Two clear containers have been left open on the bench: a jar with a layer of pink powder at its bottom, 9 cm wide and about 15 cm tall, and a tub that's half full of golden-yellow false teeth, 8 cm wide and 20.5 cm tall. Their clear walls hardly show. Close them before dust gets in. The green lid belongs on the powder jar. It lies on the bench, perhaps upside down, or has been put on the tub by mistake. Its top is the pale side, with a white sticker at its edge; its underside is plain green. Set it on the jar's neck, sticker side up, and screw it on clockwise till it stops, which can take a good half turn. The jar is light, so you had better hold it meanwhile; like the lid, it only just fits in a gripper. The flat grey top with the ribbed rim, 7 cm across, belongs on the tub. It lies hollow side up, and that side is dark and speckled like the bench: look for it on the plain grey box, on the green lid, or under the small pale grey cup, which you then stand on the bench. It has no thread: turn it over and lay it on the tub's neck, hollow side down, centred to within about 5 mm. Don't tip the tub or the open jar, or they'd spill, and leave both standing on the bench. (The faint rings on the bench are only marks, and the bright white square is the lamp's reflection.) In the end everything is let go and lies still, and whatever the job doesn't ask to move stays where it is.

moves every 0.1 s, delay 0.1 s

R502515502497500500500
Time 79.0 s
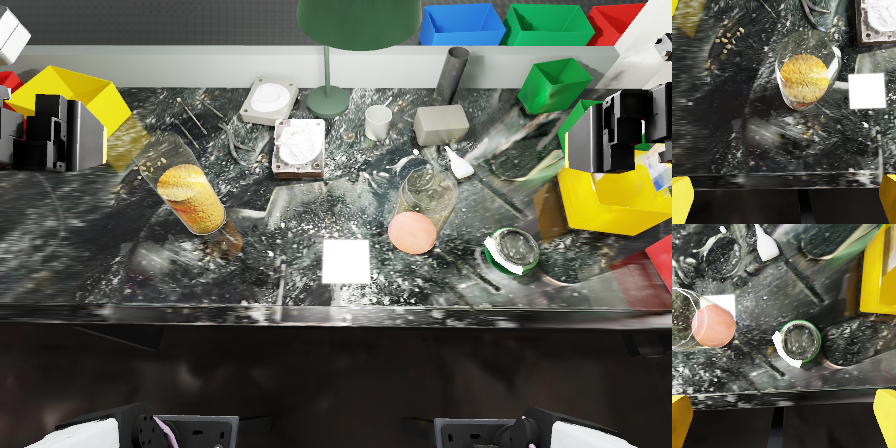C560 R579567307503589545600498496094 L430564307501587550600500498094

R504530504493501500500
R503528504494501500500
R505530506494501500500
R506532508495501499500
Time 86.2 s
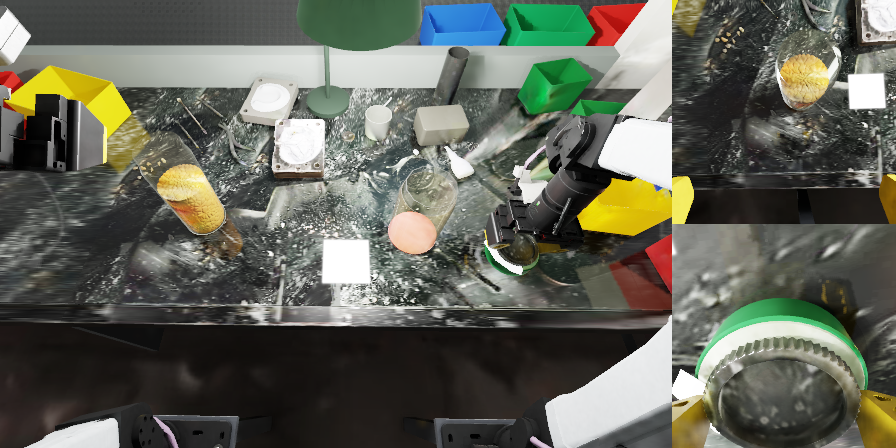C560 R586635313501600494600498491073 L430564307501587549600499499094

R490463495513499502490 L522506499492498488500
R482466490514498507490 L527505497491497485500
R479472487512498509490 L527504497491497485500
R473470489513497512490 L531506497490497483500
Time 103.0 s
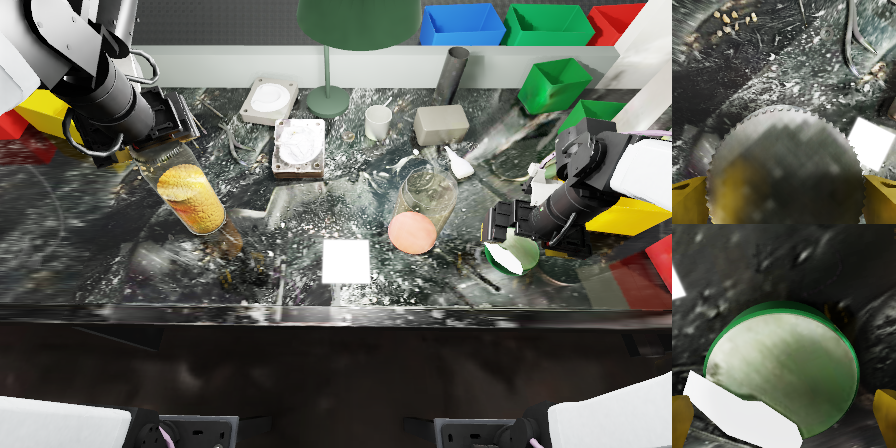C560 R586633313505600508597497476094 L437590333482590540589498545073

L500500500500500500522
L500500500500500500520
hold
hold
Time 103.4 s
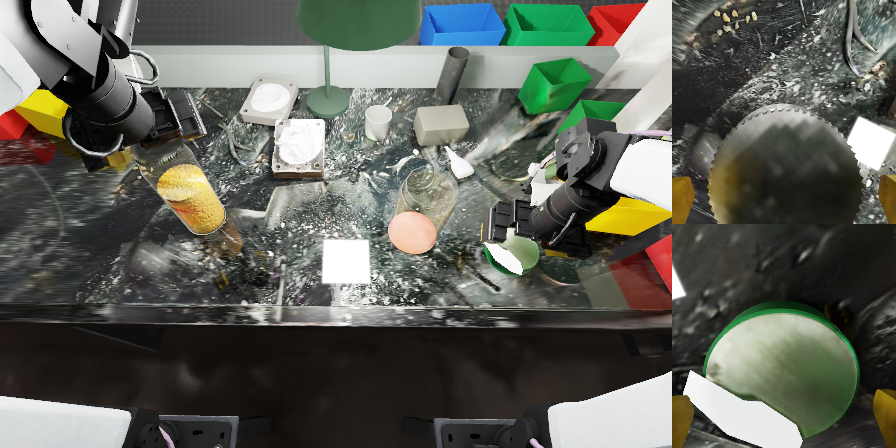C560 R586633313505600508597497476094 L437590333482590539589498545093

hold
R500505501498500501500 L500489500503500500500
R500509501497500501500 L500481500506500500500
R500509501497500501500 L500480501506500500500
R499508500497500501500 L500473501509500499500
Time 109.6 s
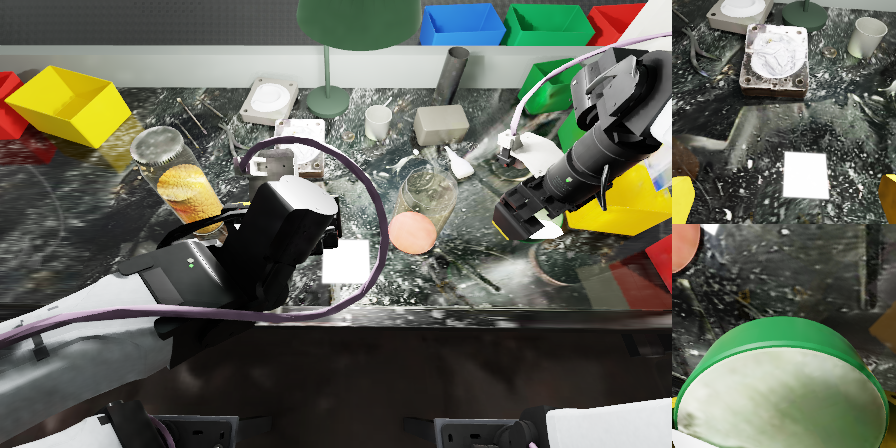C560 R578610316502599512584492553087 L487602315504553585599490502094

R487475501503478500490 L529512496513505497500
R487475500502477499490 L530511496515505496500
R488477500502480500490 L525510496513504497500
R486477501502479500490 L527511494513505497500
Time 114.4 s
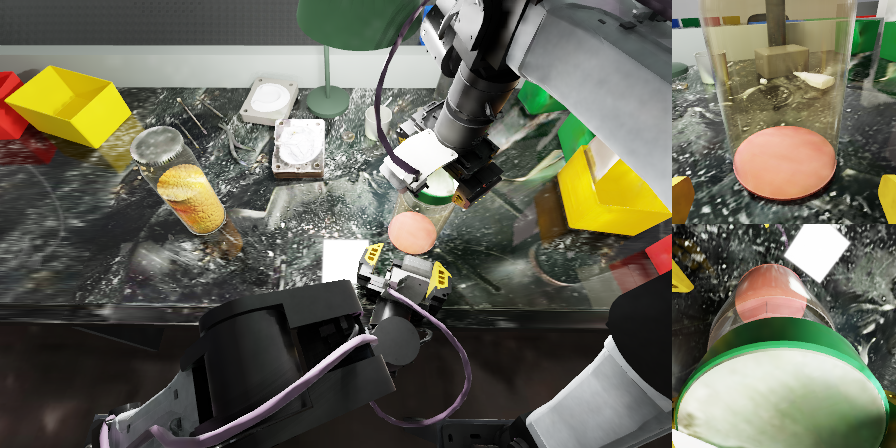C560 R539600324497600509440491580087 L534630308536505593593499464094

R500520497493500500490 L507508522
R500522498495500500490 L506515517499501503500
R500521497496501500490 L506520514498502504500
R500516497 L505519513499501504500
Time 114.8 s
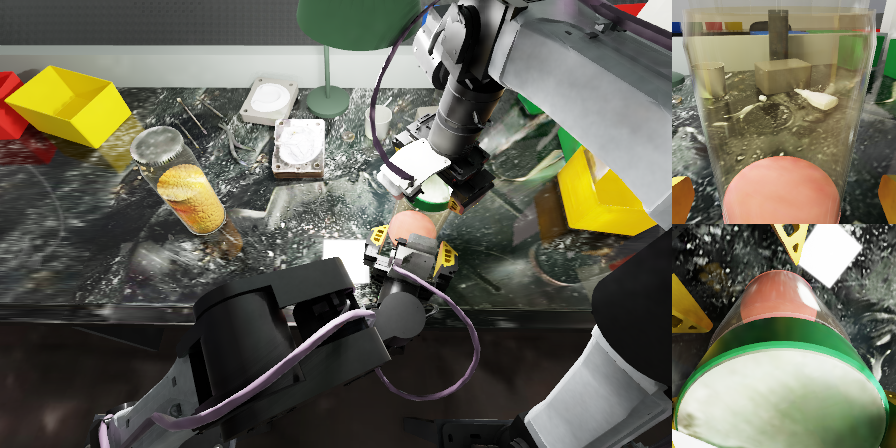C560 R539605324498600504440496580087 L537627315536503593593496465094

R500511498 L503517514499501503500
R500508498 L503516513499500503500
R500507497 L504516513499500503500
R501506496 L503515511499500503500
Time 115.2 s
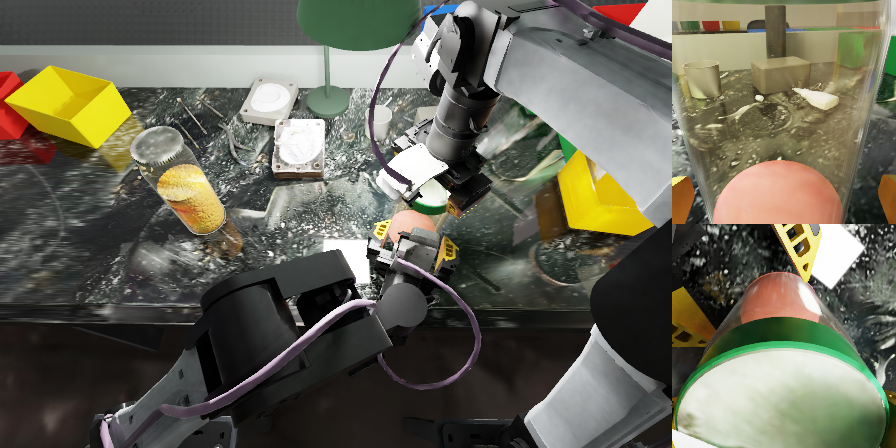C560 R539607324498600504440496580087 L539628318536503593593496464094

R501506496 L502516510499500503500
R500506496 L502516511499500503500
R500506496 L503516512499501503500
R500506496 L503515512499501503500
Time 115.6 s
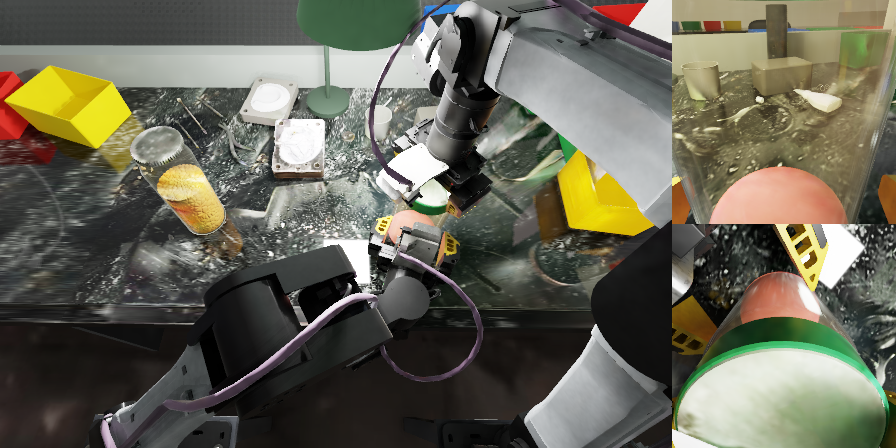C560 R539607324498600504440496580087 L539629321535503593594496465094

R500506496 L503515509499501503500
R500506496 L502515506
R500506496 L502515504
R500506496 L502514503
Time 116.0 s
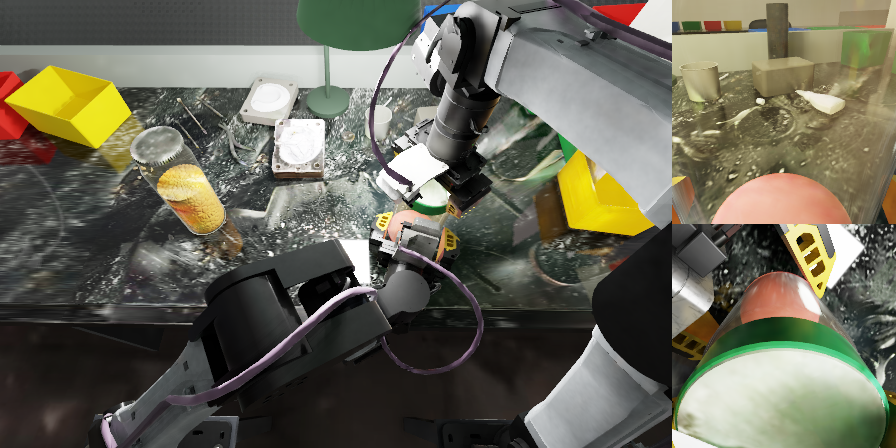C560 R539607324498600504440496580087 L540629322535504594594497465094

R500506496 L502514503
R500506496 L502514503
R500506496 L502513502
R500506496 L501508501
R500506496 L501503500
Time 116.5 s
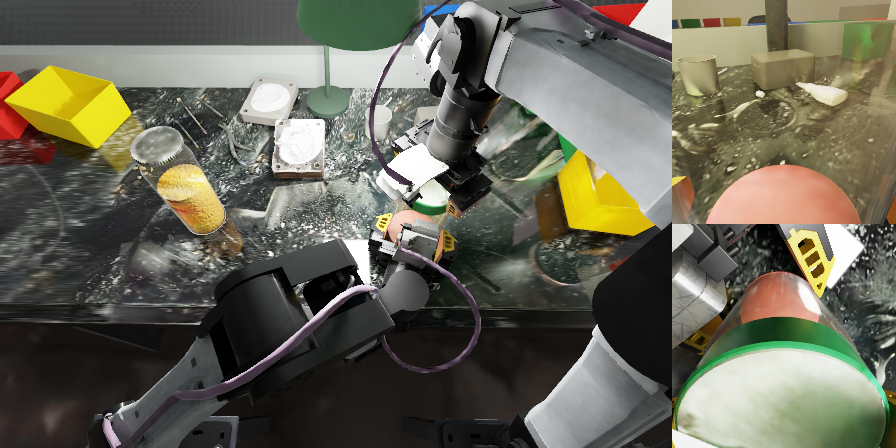C560 R539607324498600504440495580087 L540632323535505593594498465094

R500506496
R500506496
R500506496
R500506496
R500506496 L501499502
R500506496 L501499504
R500506496 L501499504500500499460
R500506496 L501499503500500499460
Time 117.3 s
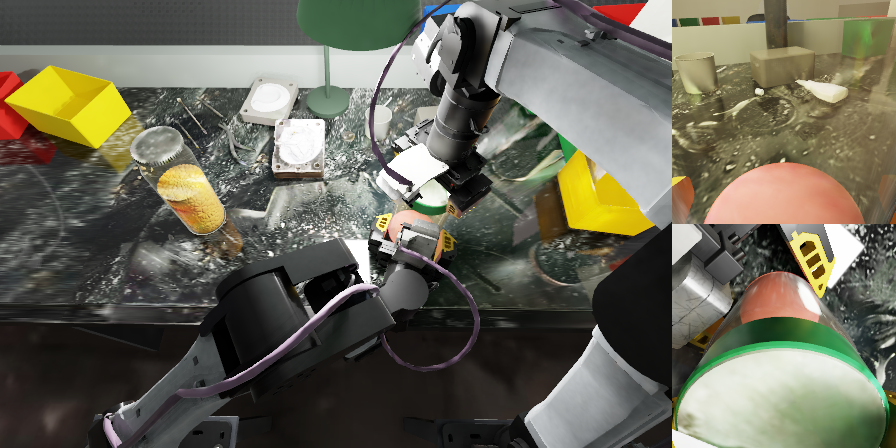C560 R539607324498600504440495580087 L540633324535505593593499465092

R500506496 L502499501500501499460
R500506496 L502499501500501499460
R500506496 L502499501500501499460
R500506496497511501490
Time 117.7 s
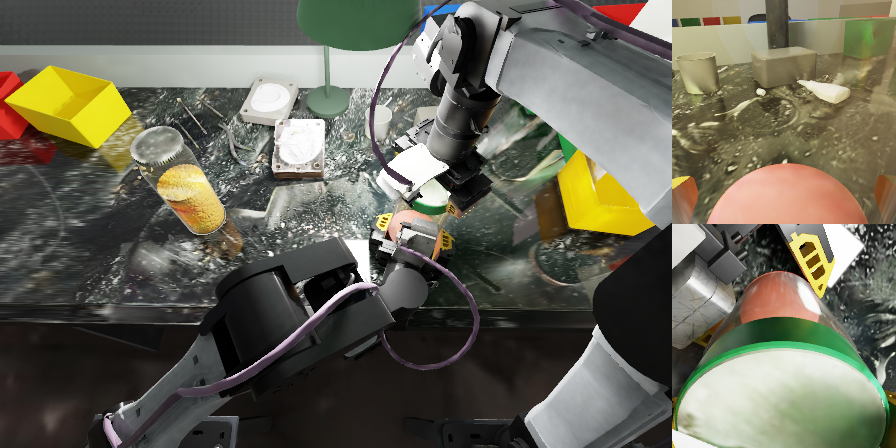C560 R539607325498600504441495580087 L540633324535505593594499465090

R500506496497522501490
R500506496497531502490
R499506496497537502490
R499506495496540502490
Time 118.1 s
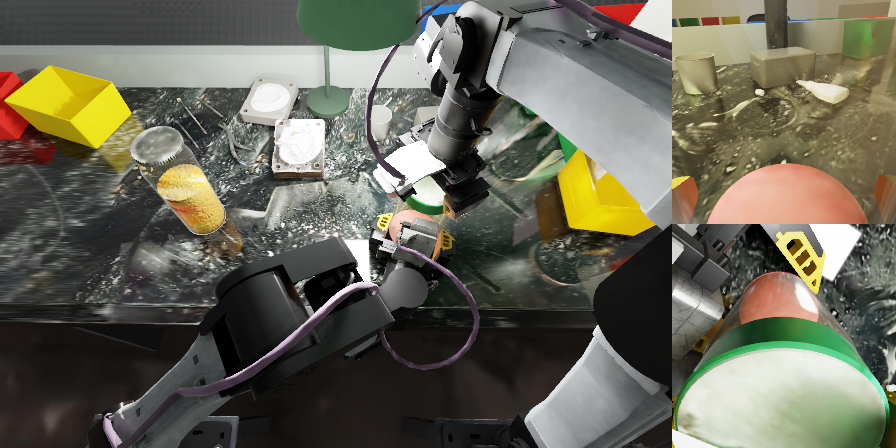C560 R539607325498600505455495589087 L540633324536505593593499464090

R499506495496541502490
R498506495496542502490
R498506495496542502490
R497506495496542503490
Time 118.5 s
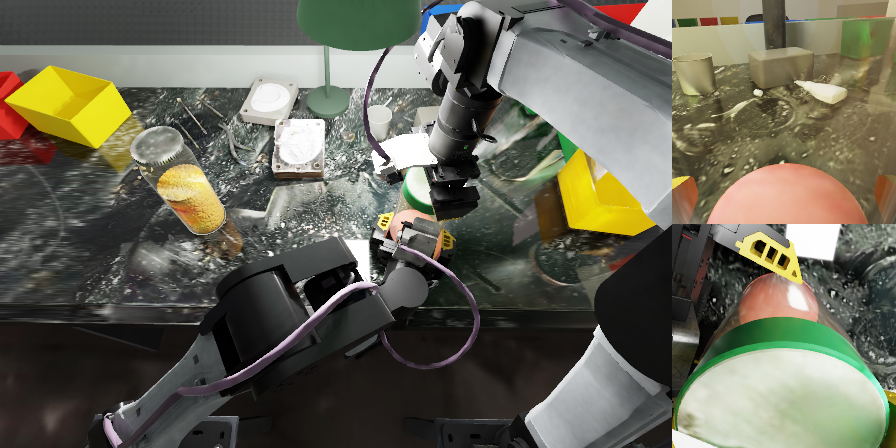C560 R540607325500600506490494599087 L540633324536505593593499464090

R497506495496542503490
R497507495496543503490
R496507495496543503490
R496507496496544503490 L498500500
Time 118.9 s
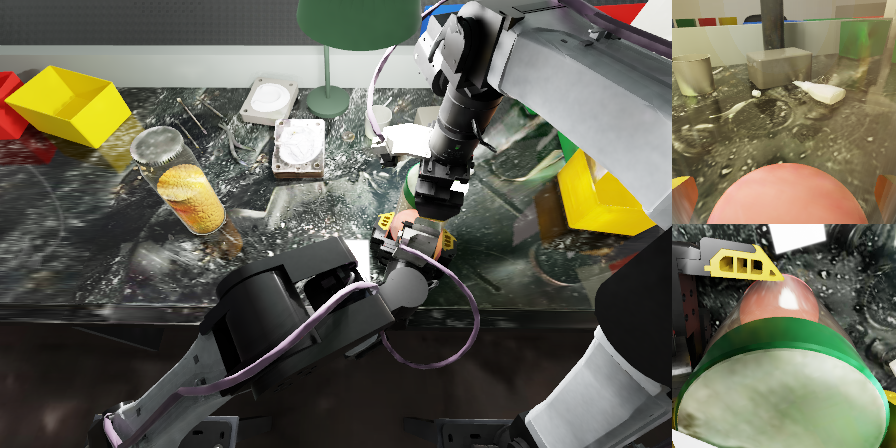C560 R540607325501600506527494596087 L541633324537505593593499463090

R496507496496544503490 L498500500
R496507496496545504490 L497500500
R495507497497546504490 L497500500
R495507497497546504490 L496500500
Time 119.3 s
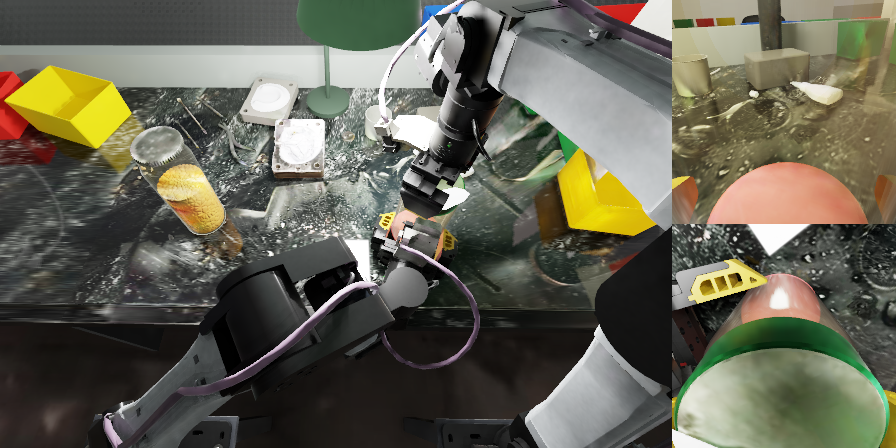C560 R541607325502600505559495580087 L541633324538505592593499462090

R495507497497546504490 L496500500
R495507496496534504490 L497500500
R496507496496523503490 L497500500
R495507496496514503490 L497501500
